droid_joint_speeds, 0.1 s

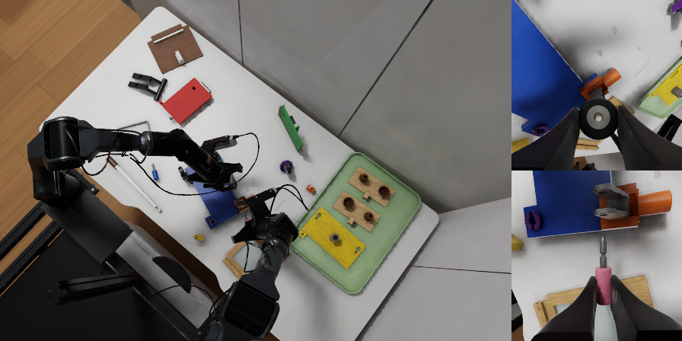R joints 11 107 -52 27 46 -73, 258 -172 56, -16 33 -93, 88 -38 -29, 13. L joints -40 118 -74 -41 34 -50, 303 -50 101, 5 -54 -84, 65 -62 44, 35. Camera 204 -239 1191, 16 14 -98, 64 -77 0

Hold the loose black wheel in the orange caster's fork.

[0.00, 0.00, 0.00, 0.00, 0.00, 0.00, 1.00, -0.01, 0.14, -0.12, -0.50, 0.16, -0.21, 1.00]
